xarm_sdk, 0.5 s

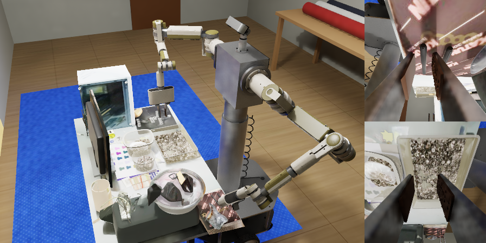R 400 -162 195, 1 14 -99, -100 1 -1, 30. L 274 463 42, 6 -57 -82, 99 11 0, 22. Camera 866 1474 1308, -28 -78 -56, -94 34 0
right.set_servo_cartesian([400.2, -162.1, 195.0, -179.3, 8.2, -90.4])
right.set_gripper_position(309)
left.set_servo_cartesian([274.3, 462.7, 41.8, -179.9, 34.7, 96.4])
left.set_gripper_position(221)

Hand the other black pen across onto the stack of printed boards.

right.set_gripper_position(304)
left.set_servo_cartesian([271.5, 469.1, 73.5, -179.9, 34.7, 96.4])
left.set_gripper_position(508)
